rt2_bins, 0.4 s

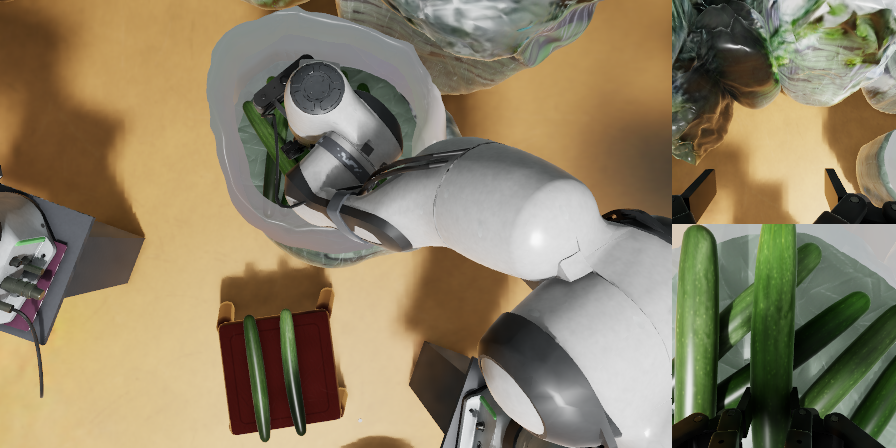R 358 39 455, 3 0 -100, 86 -50 2, 32. L 350 536 888, 46 2 -89, 2 -100 -2, 88. Camera 169 -14 1431, 5 -4 -100, 35 -94 6

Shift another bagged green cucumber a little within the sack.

0 129 128 125 128 129 129 254 128 128 128 128 128 128 0
